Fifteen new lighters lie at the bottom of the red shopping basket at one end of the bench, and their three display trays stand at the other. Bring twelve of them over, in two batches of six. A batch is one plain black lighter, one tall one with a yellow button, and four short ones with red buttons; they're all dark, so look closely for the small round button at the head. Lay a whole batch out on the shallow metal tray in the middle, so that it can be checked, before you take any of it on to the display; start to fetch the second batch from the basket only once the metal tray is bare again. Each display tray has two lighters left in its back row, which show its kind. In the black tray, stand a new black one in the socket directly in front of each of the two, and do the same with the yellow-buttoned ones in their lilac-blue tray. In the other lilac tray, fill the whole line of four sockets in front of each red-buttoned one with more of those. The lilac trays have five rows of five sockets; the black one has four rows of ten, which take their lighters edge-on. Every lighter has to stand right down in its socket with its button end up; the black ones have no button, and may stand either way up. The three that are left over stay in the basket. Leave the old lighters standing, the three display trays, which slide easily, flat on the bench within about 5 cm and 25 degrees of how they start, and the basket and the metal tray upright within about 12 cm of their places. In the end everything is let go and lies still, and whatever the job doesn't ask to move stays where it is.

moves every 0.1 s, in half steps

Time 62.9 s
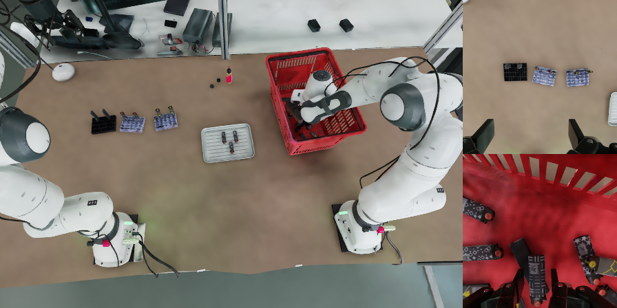C566 R588788423500600500454500589037e623637351 L359662429501600499599499514088e367624316

R499504502
R497502501
R498500499
hold
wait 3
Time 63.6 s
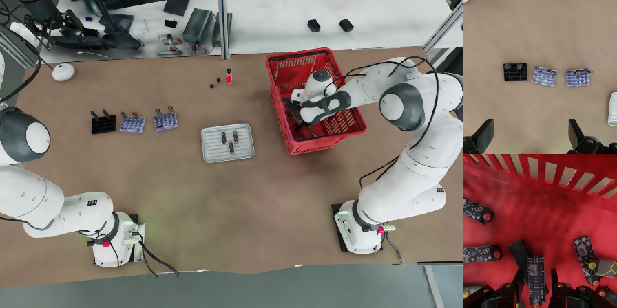C566 R587788423500600500454500589037e623638351 L359662429501600499599499514088e367624316

R500498500500502500463
R500498500500502500463
R500498500500502500465
R502500497498500499480
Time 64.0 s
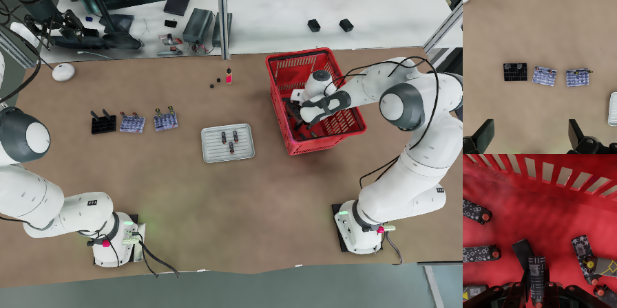C566 R587788424500600500455500589019e623637351 L359662429501600499599499514088e367624316

R502462497498500499480
R502422497498500499480
R503394495
R503374490
